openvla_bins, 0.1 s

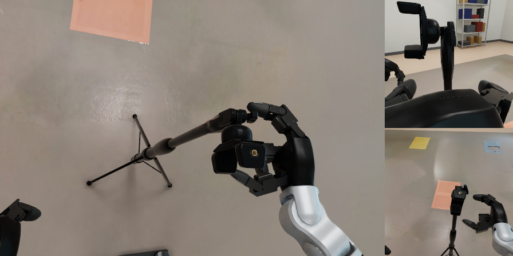R 79 12 506, -91 -39 -16, 33 -90 29, 94, tips -21 26 119, -23 134 117, -46 42 50. L -233 185 533, 46 25 85, -41 -79 45, 94, tips 27 28 117, 29 139 119, 51 44 51. Camera 1270, 32 -16 -93

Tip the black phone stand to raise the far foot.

128 128 128 128 128 128 255 128 128 128 128 128 128 128 128 128 128 128 128 128 128 128 255 128 128 128 128 128 128 128 128 128
